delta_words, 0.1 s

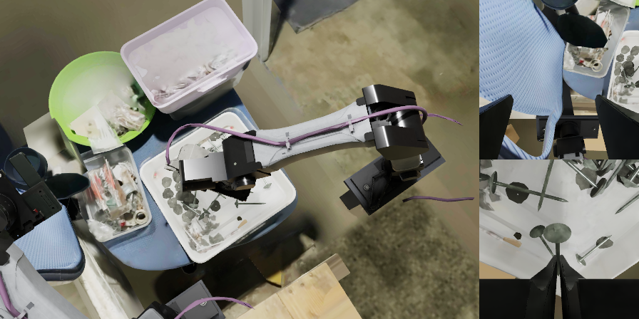R -2 947 171, -16 98 6, 30 -1 95, 3. L -343 706 84, -25 89 38, 83 -1 56, 87. Camera 1022, 0 97 24, 100 0 0

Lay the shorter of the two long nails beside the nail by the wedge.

R right 33 down 25 near 5 tipnear 1 ccw 6 tipright 2 close 3 L right 0
